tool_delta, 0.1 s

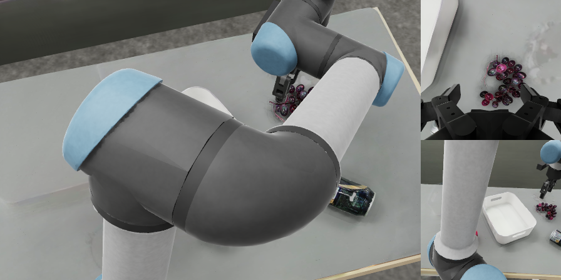R 162 912 610, -2 100 -2, 47 3 88, 85. Camera 1050, 0 89 46, 100 0 0

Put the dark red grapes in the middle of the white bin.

R491518503500500494501
